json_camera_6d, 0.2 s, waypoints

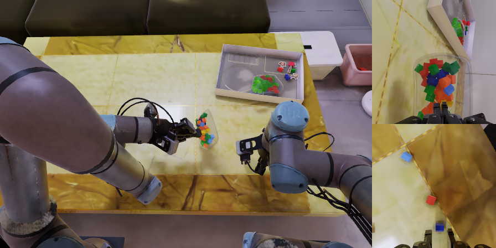R 246 131 848, 4 48 88, -52 76 -40, 21. L 37 30 842, 86 6 50, 46 -52 -72, 4. Camera 857, -4 -49 -87
{"right": {"position": [0.246, 0.131, 0.848], "rotation": [0.855, 0.438, -0.277, -0.517, 0.759, -0.397], "gripper": 0.021}, "left": {"position": [0.037, 0.030, 0.842], "rotation": [-0.218, -0.849, 0.481, 0.458, -0.524, -0.718], "gripper": 0.004}}

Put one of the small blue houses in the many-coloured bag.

{"right": {"position": [0.249, 0.145, 0.868], "rotation": [0.854, 0.439, -0.279, -0.519, 0.757, -0.398], "gripper": 0.022}, "left": {"position": [0.037, 0.030, 0.842], "rotation": [-0.218, -0.849, 0.481, 0.458, -0.524, -0.718], "gripper": 0.000}}
